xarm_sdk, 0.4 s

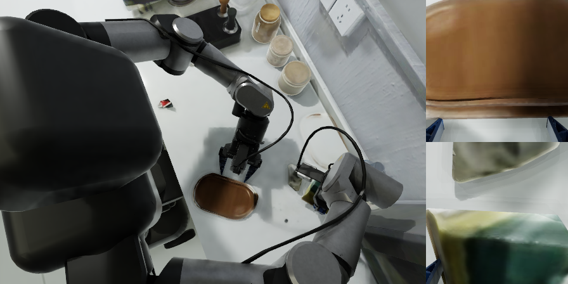R 509 -264 44, 7 -11 -99, 82 57 -1, 85. L 274 -101 14, -48 -57 -67, -77 64 0, 77. Camera 174 -158 825, 9 23 -97, 93 -37 0
right.set_servo_cartesian([508.6, -264.2, 43.8, -179.7, 7.4, 124.6])
right.set_gripper_position(719)
left.set_servo_cartesian([273.8, -100.6, 13.7, 179.8, -47.8, -129.8])
left.set_gripper_position(646)

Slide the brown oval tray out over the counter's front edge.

right.set_servo_cartesian([508.5, -263.7, 43.7, -179.7, 7.4, 124.7])
right.set_gripper_position(374)
left.set_servo_cartesian([279.6, -87.2, 21.1, 179.7, -47.7, -129.9])
left.set_gripper_position(640)
